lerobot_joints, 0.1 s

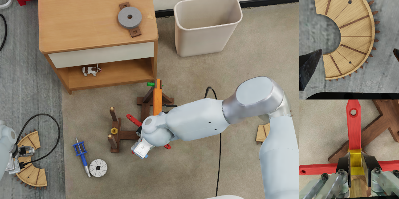R joints 11 77 -95 85 9 -32 -32, 405 30 113, 18 12 -98, 70 68 22, 17. L joints 4 -31 72 -60 74 -46 16, 415 539 87, -1 14 -99, -11 98 14, 99. Camera 97 64 1443, 33 -6 -94, -18 -98 0
{"right_j1.pos": 11.4, "right_j2.pos": 77.5, "right_j3.pos": -95.3, "right_j4.pos": 85.1, "right_j5.pos": 8.9, "right_j6.pos": -31.8, "right_j7.pos": -32.2, "right_grip.pos": 17, "left_j1.pos": 4.5, "left_j2.pos": -31.2, "left_j3.pos": 72.5, "left_j4.pos": -59.7, "left_j5.pos": 73.5, "left_j6.pos": -46.3, "left_j7.pos": 16.5, "left_grip.pos": 98}

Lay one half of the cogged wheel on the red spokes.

{"right_j1.pos": 11.5, "right_j2.pos": 77.5, "right_j3.pos": -95.3, "right_j4.pos": 85.0, "right_j5.pos": 8.7, "right_j6.pos": -31.7, "right_j7.pos": -32.3, "right_grip.pos": 0, "left_j1.pos": 4.5, "left_j2.pos": -31.2, "left_j3.pos": 72.5, "left_j4.pos": -59.7, "left_j5.pos": 73.5, "left_j6.pos": -46.3, "left_j7.pos": 16.5, "left_grip.pos": 98}
